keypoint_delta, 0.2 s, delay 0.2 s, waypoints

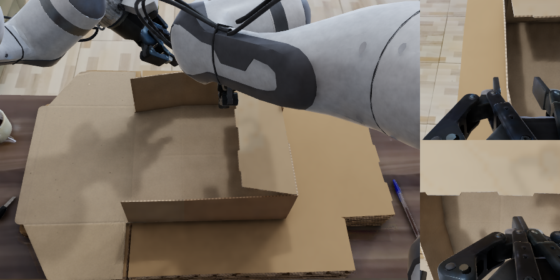R 57 638 505, 0 100 0, 5 0 -100, 1. L -48 660 656, 65 75 7, 6 4 -100, 44. Camera 899, 4 84 55, 100 -5 0

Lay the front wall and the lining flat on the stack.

R500499501500500494499499503 L492510514492505492492511492
